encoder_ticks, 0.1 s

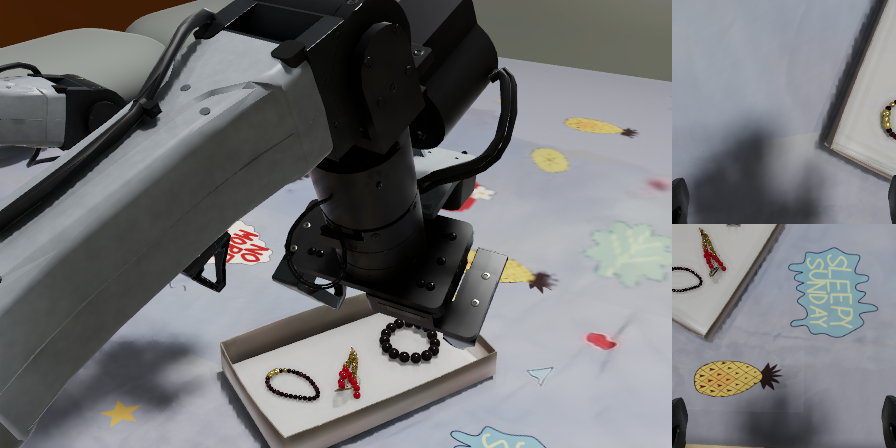R joints -12 77 97 -84 -7 -12, 274 -238 550, 45 3 -89, 3 -100 -2, 97. L joints -16 103 89 -53 -3 -6, 414 96 405, 39 -6 -92, -15 -99 0, 97. Camera -104 -396 852, 76 42 -49, 49 -87 0
1908,2925,3147,1092,1970,1916,97,1870,3219,3063,1444,2018,1978,97

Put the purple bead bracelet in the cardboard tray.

1908,2925,3147,1092,1970,1916,98,1870,3214,3079,1435,2021,1983,98
